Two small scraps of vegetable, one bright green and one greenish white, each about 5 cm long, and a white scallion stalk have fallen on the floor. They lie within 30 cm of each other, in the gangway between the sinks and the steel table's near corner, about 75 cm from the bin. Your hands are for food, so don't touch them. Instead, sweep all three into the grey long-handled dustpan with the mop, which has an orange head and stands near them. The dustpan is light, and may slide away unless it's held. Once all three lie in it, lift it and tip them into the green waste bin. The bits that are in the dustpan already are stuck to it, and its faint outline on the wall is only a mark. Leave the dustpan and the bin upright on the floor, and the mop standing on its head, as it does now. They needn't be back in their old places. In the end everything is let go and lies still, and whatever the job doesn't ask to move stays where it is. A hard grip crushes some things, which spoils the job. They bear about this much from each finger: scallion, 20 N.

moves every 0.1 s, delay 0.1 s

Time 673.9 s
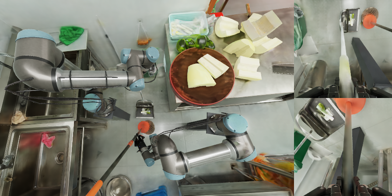C574 R446826238451555567435529429025 L460711346455589499495496400024

R480503490 L492499501500509500490
R479503490 L492499501500509500490
R478503490 L491499501500509500490
R478503489 L491499500500509500490
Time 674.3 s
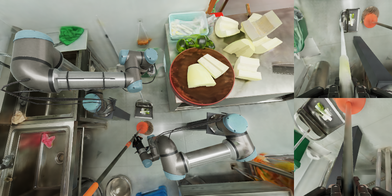C574 R441826235451555567435529429025 L458711346455589502488496401024

R479502490 L492499500500509500490
R481502490 L493499500500508500490
R482502491 L495499500500506500490
R483503492 L496499501500504500490
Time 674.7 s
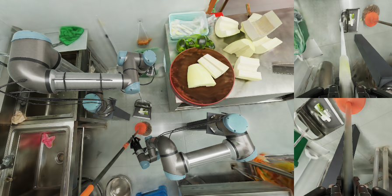C574 R436826233451555567435529429025 L456711346455589505481496402024

R484503492 L498499501
R486503493
R487502493
R488502494
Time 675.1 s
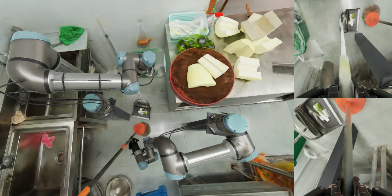C574 R432826231451555567435529429025 L455711346455589506478496402024

R490502495
R491502495500499500490
R492502496
R492502496
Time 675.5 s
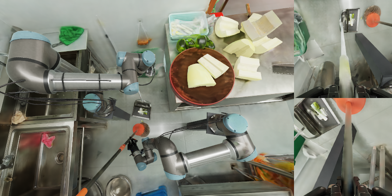C574 R429826229451555567435529429025 L455711346455589506478496403024

R493503496
R494503497
R495503497
R495503497
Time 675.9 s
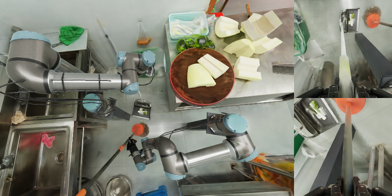C574 R428826228451555567436529429025 L455711346455589506478496403024

R496503497
R496503498
R496502498
R497502498
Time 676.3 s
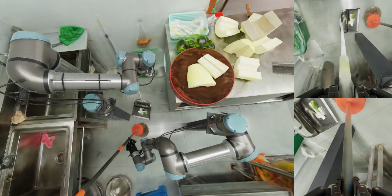C574 R426826228451555567436529429025 L455711346455589506478496403024

R497502498
R497502498
R497503498
R497503498
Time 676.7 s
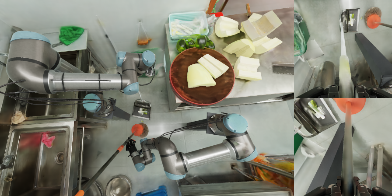C574 R425826227451555567436529429025 L455711346455589506478496403024

R497503498
R497502498
R497502498
R498502499
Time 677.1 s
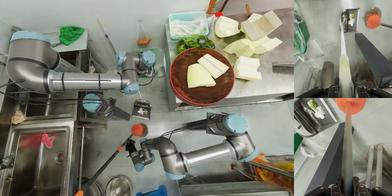C574 R425826227451555567436529429025 L455711346455589506478496403024

R499502499
R500502500
R500502500
R500502500
R500502500
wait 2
